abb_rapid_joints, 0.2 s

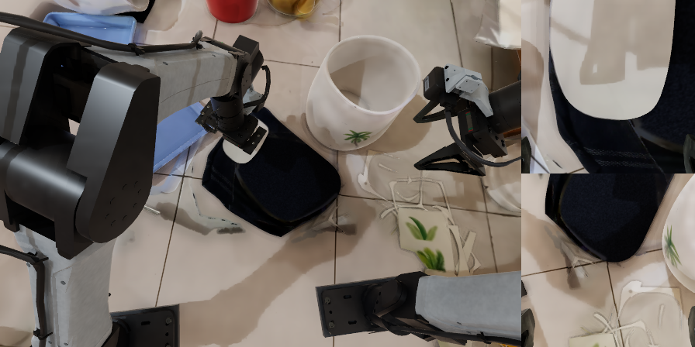R joints -32 101 81 -85 -25 -101, 261 -311 264, 4 47 -88, 91 -38 -16, 97. L joints -30 136 96 -50 1 8, 377 7 81, -1 -2 -100, -61 -79 2, 97. Camera 115 -1 621, 30 -9 -95, -11 -99 6
T_ROB_R: MoveAbsJ [-32.5,100.6,81.4,-84.8,-24.6,-100.7], vmax, fine, tool0;
T_ROB_R: g_MoveTo 97.3;
T_ROB_L: MoveAbsJ [-30.2,135.7,96.2,-50.3,0.9,7.7], vmax, fine, tool0;
T_ROB_L: g_MoveTo 96.8;

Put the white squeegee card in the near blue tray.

T_ROB_R: MoveAbsJ [-32.5,100.6,81.8,-84.7,-24.6,-100.6], vmax, fine, tool0;
T_ROB_R: g_MoveTo 98.2;
T_ROB_L: MoveAbsJ [-30.4,137.0,96.3,-50.0,0.3,7.6], vmax, fine, tool0;
T_ROB_L: g_MoveTo 97.0;
